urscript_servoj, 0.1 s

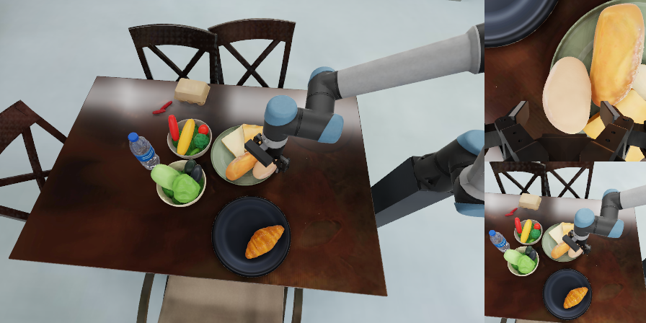R joints -189 -63 97 -124 -90 -57, 631 35 87, 1 0 -100, 74 -67 1, 85. Camera 695 431 854, 3 -45 -89, -100 -7 0
servoj([-3.2987, -1.1070, 1.6992, -2.1718, -1.5745, -0.9901])
rq_move(1)

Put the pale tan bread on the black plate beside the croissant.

servoj([-3.2990, -1.1006, 1.7058, -2.1821, -1.5747, -0.9902])
rq_move(0)
